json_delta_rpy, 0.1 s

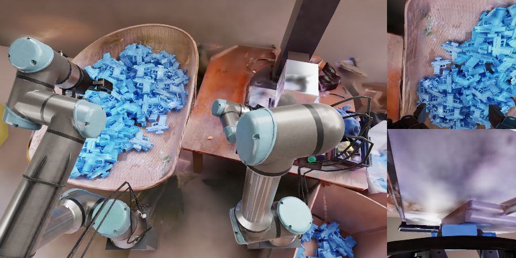R 436 -353 598, 7 -90 -44, 100 9 -1, 46. L 376 357 889, 47 -2 -88, 2 100 -2, 87. Camera -160 9 1461, 54 2 -84, -1 -100 -3

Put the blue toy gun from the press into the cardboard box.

{"right": {"position": {"x": -21.8, "y": 4.8, "z": 1.9}, "rotation": {"roll": 0.6, "pitch": 0.1, "yaw": 1.5}, "grip": 0.07}}
